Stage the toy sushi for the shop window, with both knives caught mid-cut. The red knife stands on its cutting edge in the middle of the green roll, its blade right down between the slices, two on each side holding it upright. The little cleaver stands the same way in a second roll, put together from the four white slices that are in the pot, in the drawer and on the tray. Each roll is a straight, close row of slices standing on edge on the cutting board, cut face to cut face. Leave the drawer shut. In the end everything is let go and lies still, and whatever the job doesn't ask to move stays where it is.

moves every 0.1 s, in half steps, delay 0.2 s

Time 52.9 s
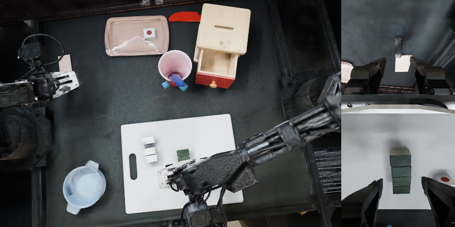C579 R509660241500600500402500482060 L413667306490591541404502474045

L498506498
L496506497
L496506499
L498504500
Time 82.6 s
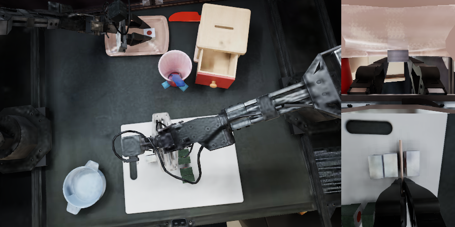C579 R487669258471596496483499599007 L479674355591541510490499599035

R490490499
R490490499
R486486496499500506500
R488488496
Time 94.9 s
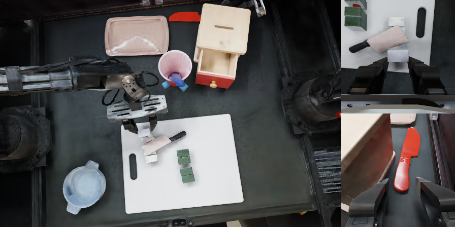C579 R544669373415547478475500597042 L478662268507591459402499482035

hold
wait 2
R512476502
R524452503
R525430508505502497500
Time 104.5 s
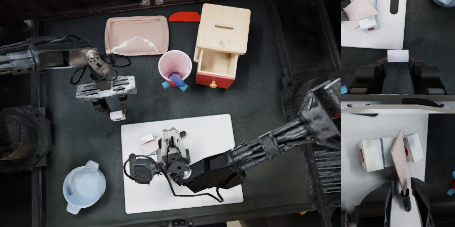C579 R492670260468587539488456589026 L457660280507591459401500483035

R502500502500500500486
R507506497
R507506497
R507506495
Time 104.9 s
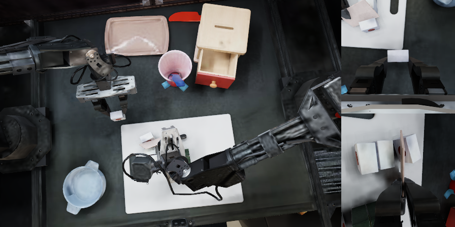C579 R491669261468586539488455589002 L457660280507591459401500483035

R505504497
R505504497
R507506497
R506504499
R505504497
R504504499
R505504497
R504504499
R504504499
R505502497
R505504497
R505504497
R505504497
R505498495498500498498
R505492493497500495498
R503488492492500489498
R501486496486502484498
R494484499483504479498
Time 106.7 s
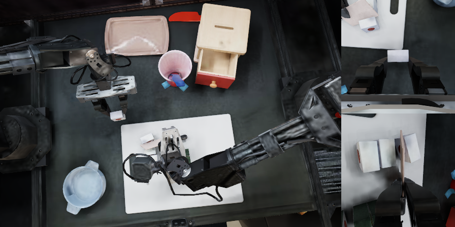C579 R492669260471588537486458590002 L457660280507591459401500483035

R487482504481504479498
R482484510479504479498
R482484510479504479498
R480484511481504479498
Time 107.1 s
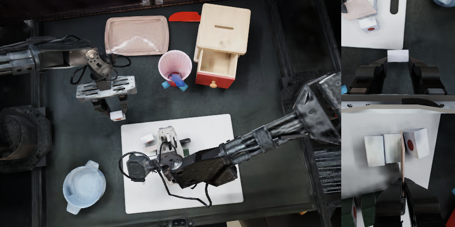C579 R493669258483595528482469594002 L457660280507591459401500483035

R482486510481504479498
R482486510482504481498
R482490510482504481498
R483488508484502484498
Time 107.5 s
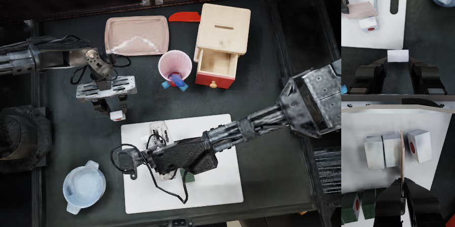C579 R492669258498599516481484597002 L457660280507591459401500483035

R485488508486502486498
R484488510488502488498
R484488510487502490498
R486486512493500495498
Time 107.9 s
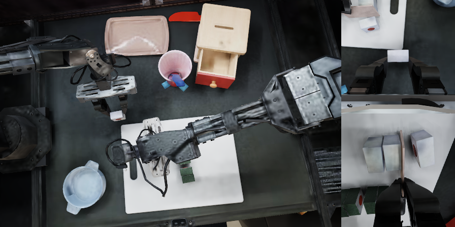C579 R491670258511599505481497598002 L457660280507591459401500483035

R486486510
R488486510
R488486510
R488486510
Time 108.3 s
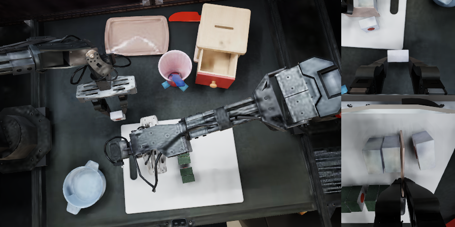C579 R491670258515599501482502598002 L457660280507591459401500483035

R488488510
R490490513
R493492509
R495494505
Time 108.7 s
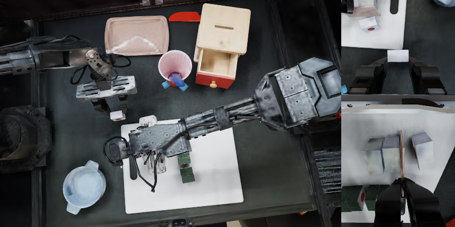C579 R491669258515599501481502598002 L457660280507591459401500483035

R498494502
R498496500
R498496502
hold
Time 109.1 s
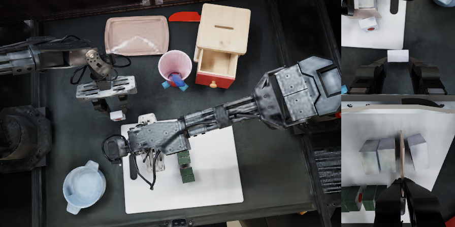C579 R490668259514599501481501598002 L457660280507591459401500483035

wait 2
R501502496504500501508
R501504494508500503500
R501506492510500503500
R504510486510500501500
R506512487506498501500
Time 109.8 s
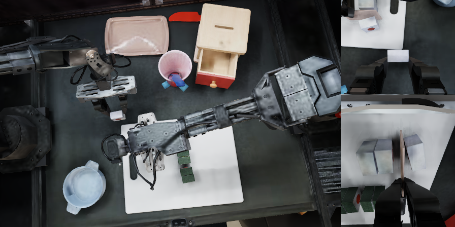C579 R489668260512599505482498598003 L457660280507591459401500483035

R508514489
R505516491
R509516493
R511518493
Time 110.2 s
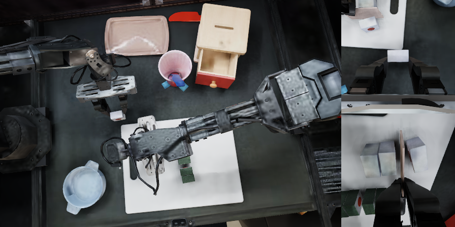C579 R489669259510599507481496598003 L457660280507591459401500483035

R511518493
R511518493
R511516493
R511518493
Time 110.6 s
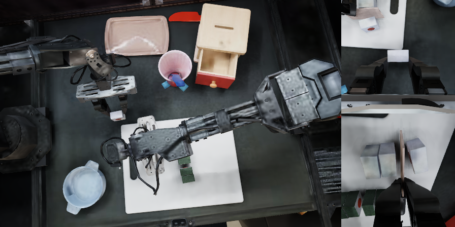C579 R488669259510599506481496598003 L457660280507591459401500483035

R513516496
R513516496
R511514495
R507510495
R507510497
R507508497
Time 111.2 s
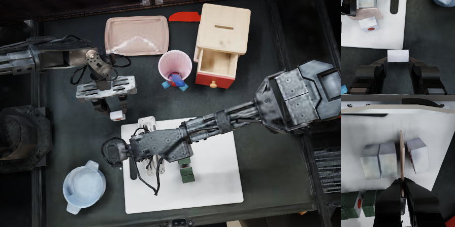C579 R489670258510599507481495598003 L457660280507591459401500483035

R507510497
R505506497
R507508497
R507508497
R507506495
R507506497
R505506497
R507506497
R507506497
R507508497
R505506497
R505502497
R505498495
R505496493
R503496492
R501496494
R501494494
R499498496
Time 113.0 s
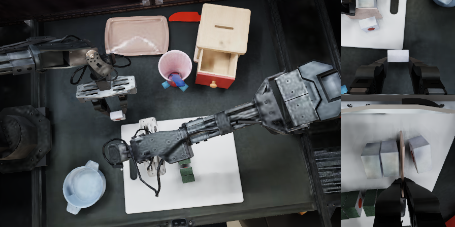C579 R490670258512599508481495598003 L457660280507591459401500483035

R499502496
R499502496
R501506496
R499506496
R499506496
R499506496
R499504496
R499504496
R499506496
R499506496
R499506494
R496506497
R498506498
R499506496
R499504496
R499504496
R499504496
R499504496
R499506496
R499506496500500500514
R499506496500500500506
R496498497500500502519
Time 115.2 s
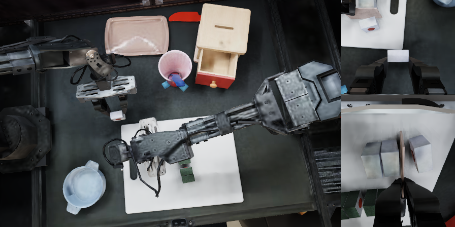C579 R490671258512599508481495598005 L457660280507591459401500483035

R493490503500500502515
R493490507500500502511
R493492507
R491490507
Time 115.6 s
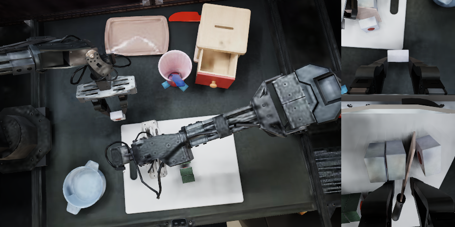C579 R491672257514599508481495598025 L457660280507591459401500483035

R493490503
R493492503
R495494503
R496494501
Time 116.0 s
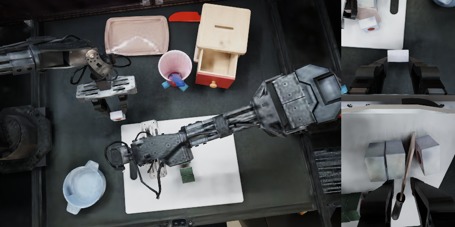C579 R491672257513599508481495598025 L457660280507591459401500483035

R498496500
R498496502
hold
hold
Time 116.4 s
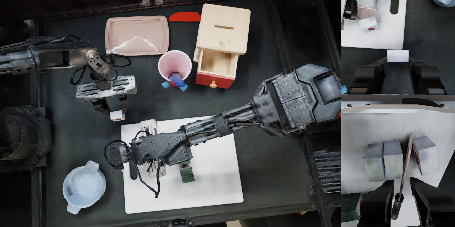C579 R490672257513599508481495598025 L457660280507591459401500483035

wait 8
R500484500
R502470500
R498446498
R500434500
R506422501
R511416506
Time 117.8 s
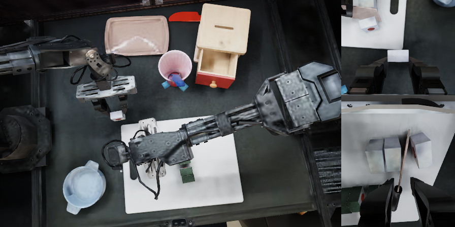C579 R490665257513599508481495598025 L457660280507591459401500483035

R509442505
R529456512495498505500
R548464519493496509500
R559462527490496511500
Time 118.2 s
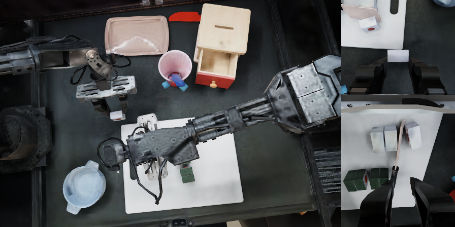C579 R492653258512599507480495598025 L457660280507591459401500483035

R564472535491496509505
R566484546491496507505
R567490552491498507500
R549502539493500503500
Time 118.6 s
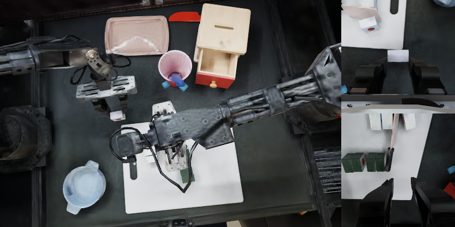C579 R501646263504600502477499597028 L457660280507591459401500483035

R544504543493500505500
R550510549491500505500
R554504562491500509500
R542510548493502503500
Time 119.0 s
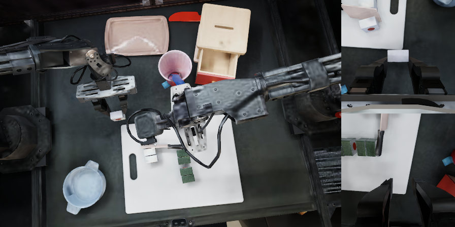C579 R509642271498600497476502597029 L457660280507591459401500483035

R539512550491502505507
R543518553489502505507
R545512567488504510500
R535514551491504505500
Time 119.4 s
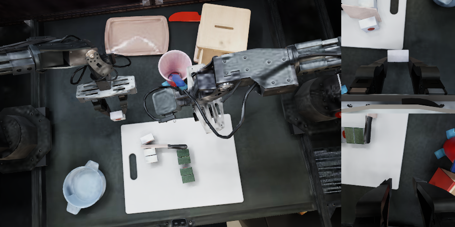C579 R517640282489599491475506597035 L457660280507591459401500483035

R533516551491504507500 L506500499
R537518554486504510500 L511502495
R539516568486506514500 L517502494
R529518553489506508500 L515504494
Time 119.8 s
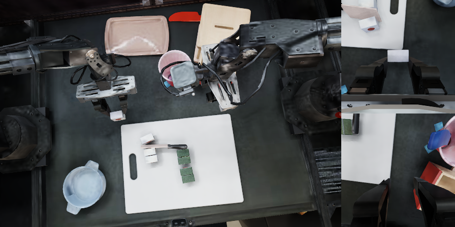C579 R522639291482597487475508596036 L457660280507591459401500483035

R527520550488506510507 L525502493
R529520553486504514507 L532504488
R535516570485506518500 L540504488
R525518552486508512500 L532504488
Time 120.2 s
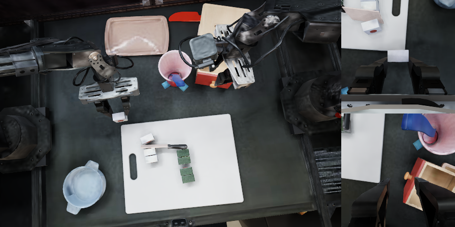C579 R527637303468593482474510596041 L460660279507591459401500483035

R523516548489508508500 L532506490
R527516550489506508500 L536506489
R531510567488508512500 L542506486
R523516550489508507500 L530504490
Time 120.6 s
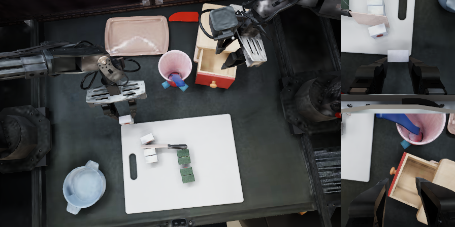C579 R531636313459589480475510596042 L464660277506591459401499484035

R524516546491508509500 L529504492
R523514550492504511500 L529504492
R529512567492508515500 L532504490
R522516548491508509500 L525502492
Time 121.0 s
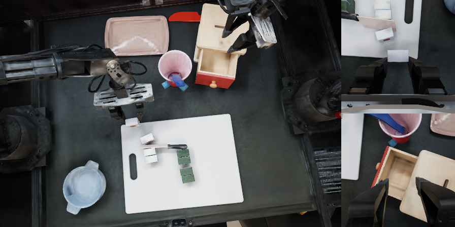C579 R536634325449584481477507597042 L469661275506591459401499483035

R522520546491508509500 L523502493
R523520552492506513500 L523504493
R529518569494508515500 L523504491
R520522545491508509500 L519502495
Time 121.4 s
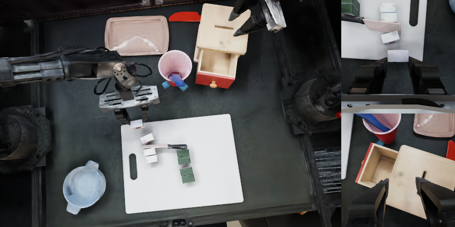C579 R540632336440578485479503598042 L473661274506591459401499484035

R518522543492506511500 L519500497
R519520551496504516500 L517502496
R524520560496506516500 L517502494
R525522566495508518500 L515502496
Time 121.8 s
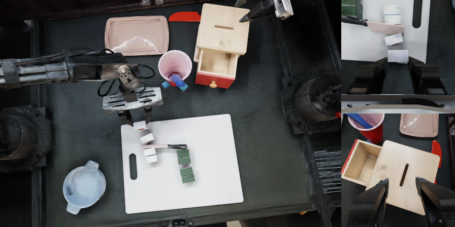C579 R545632346433573489481497598042 L475662273506591459401499484035

R524522570497506518500 L515500496
R518522557496506516500 L512500498
R516526559496506516500 L510500497
R517532563497504518500 L508502497
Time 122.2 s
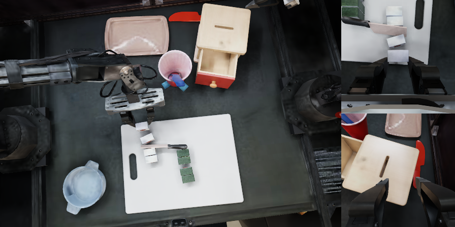C579 R550633356426567494484492598042 L476662272506591459401500484035

R517544567495504518500 L506502499
R515552565493502517500 L508500499
R503560551492500517500 L506500499
R494564540490498515500
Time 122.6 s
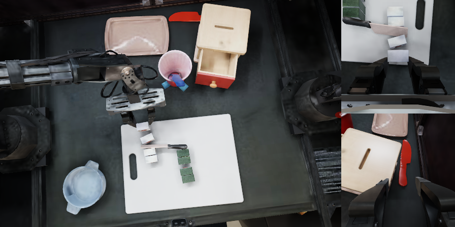C579 R554637368420560497486486598042 L476662272507591459401500483035

R488564529488498512500
R485564520486496510500
R484562514485496508500
R483562508485496508500
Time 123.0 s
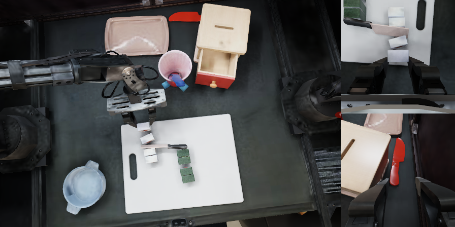C579 R553646374416554495485486598042 L477662272507591459401500483035

R480558499485496506500
R478556497485496506500
R477552491485494504506
R476550486487494504506
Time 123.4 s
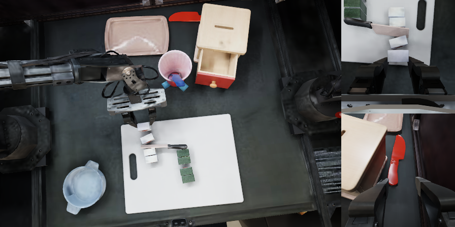C579 R551653377415551491483490598042 L477662272507591459401500483035

R476548486487494504500
R478548487487494504500
R480542487488496502500
R482538483488496502500
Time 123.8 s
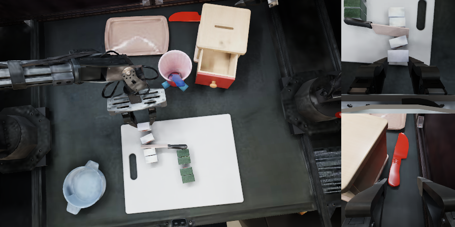C579 R549658376414550487481492598047 L477662272507591459401500483035

R480536483488496502500
R482536483488496502500
R486530486490498501500
R486528486490498501500
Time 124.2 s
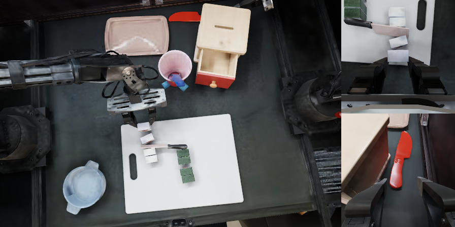C579 R547662375414549484479494598047 L477662272507591459401500483035

R486528484490498503500
R486530484490498503500
R486530484490496503500
R486530484488496500500
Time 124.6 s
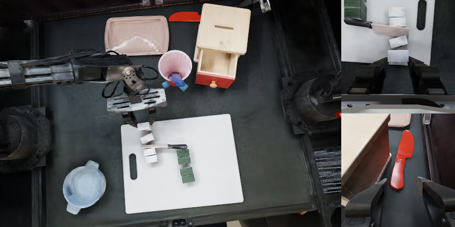C579 R546665375414549483478495597047 L477662272507591459401500483035

R486528484490496501500
R488524484490498501500
R492520487490498501500
R494518487492500501500
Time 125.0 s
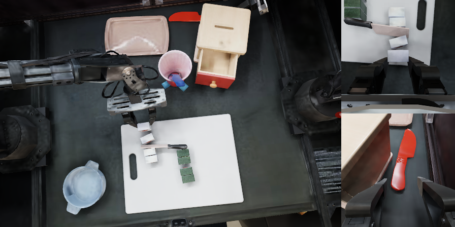C579 R544666374415548481476496597047 L477662272507591459401500483035

R494518487492500501500
R494518487490500501500
R494518487490500501500
R496514487492500501500
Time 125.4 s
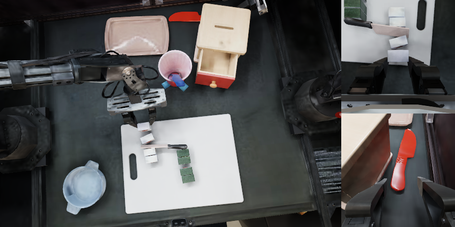C579 R544667374414548481476497597047 L477662272507591459401500483035

R495506489
R499506492
R501504494
R501504496
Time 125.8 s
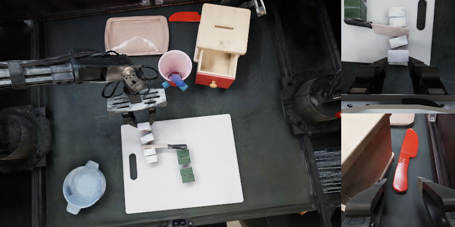C579 R543668373414547480476498597047 L477662272507591459401500483035

hold
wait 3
R494516497 L500518498
R490530497 L500532498
R485536494 L498544500
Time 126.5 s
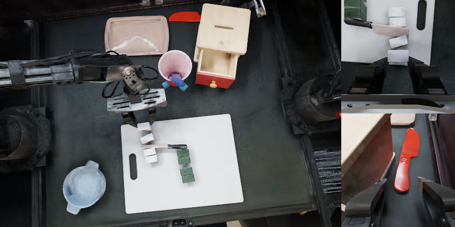C579 R543669373414547479477500597047 L477662272507591459401500483035

R486536496 L495544495
R488532498 L493544493
R488532500 L491544493
R492520501 L494532485
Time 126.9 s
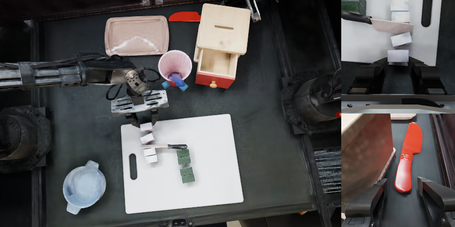C579 R541675372414547479477501597047 L478668273508591460402501482035

R495510503 L495518481
R498508502 L495510477
R498508502504496499500 L495506475
R498508502506496499500 L494506483
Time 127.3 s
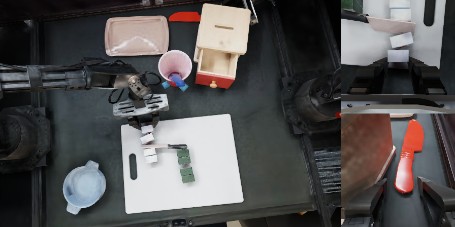C579 R540677371414546479478502597048 L479672271508591460401501483035

R498508500 L492506483
R498508502 L494504483
R500510500 L494504483
R500508502 L493504481
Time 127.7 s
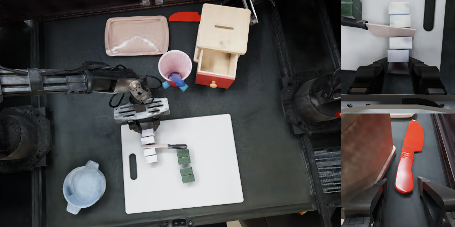C579 R540677371414546479477501597048 L479673268508591460401501483035

R498510502 L495504481
R498510502 L492504485
R500508502 L493502489
R500510500 L493500495
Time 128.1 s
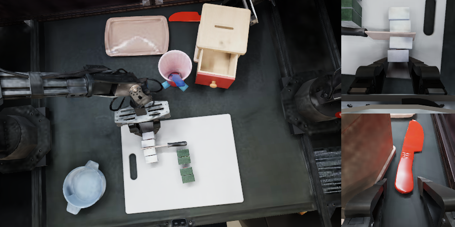C579 R540677371413546479477501597048 L479673266508591459401501483035

R500508502 L491502493
R500508502 L493500495
R498508502 L491502495
R500508500 L495500495
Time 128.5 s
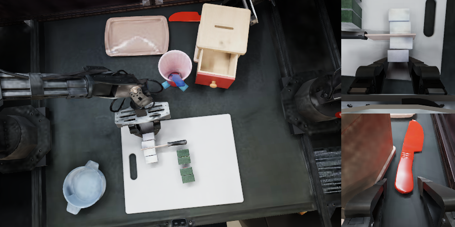C579 R540677371413546479477501597048 L479673266507591459401501483035

R500508500 L496500497
R500508502 L498498498
R498508500 L499498496
R500510502 L498498498
R500508502
R500508500
R500508502
R500504502
R500500502
R500502502505498497460
R500500500504498499460
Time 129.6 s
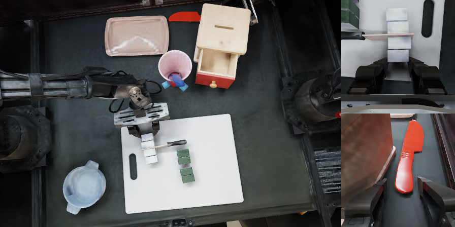C579 R540677371413546479477501597048 L478673265507591459401499483035

R500500502504498499464
R501502504504498499471
R501500504504498499471
R501500504504500499471
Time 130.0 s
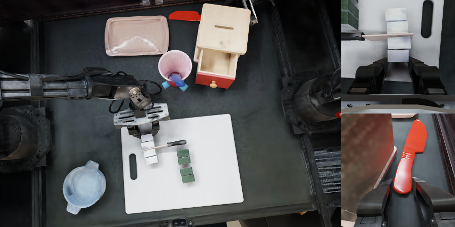C579 R540677371414546479477502597030 L478673265506591459401499483035

R499500504
R501500504
hold
hold
hold
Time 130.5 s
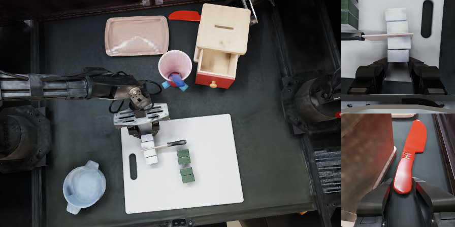C579 R540677371414546479476501597030 L478673265506591459401499483035

hold
hold
hold
R501502504
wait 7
R501500504
R501500504
R502502502
L498500500500500502516
L500500498500500502516
R502502502 L500502500500500502514
R502502502
R502502502
R502502502
